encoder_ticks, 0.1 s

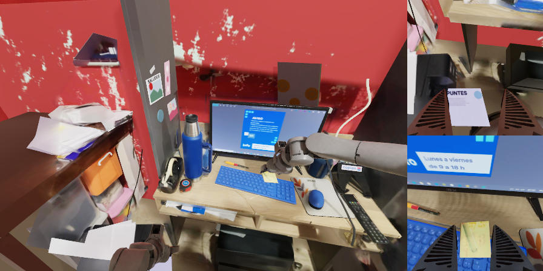R joints 19 -58 -91 -89 114 -25 -41, 675 -308 41, 55 -6 -83, -11 -99 -1, 78. L joints 68 0 1 -101 1 55 0, 421 219 -203, 47 -1 -88, -2 -100 0, 119. Base. Camera 48 25 657, 85 1 -53, 1 -100 -1
2262,1385,1008,1034,3351,1762,1582,78,2819,2047,2061,900,2057,2674,2045,119,0,0,2048

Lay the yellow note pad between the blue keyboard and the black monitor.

2259,1396,1006,1054,3345,1762,1592,80,2819,2047,2061,900,2057,2674,2045,119,0,0,2048
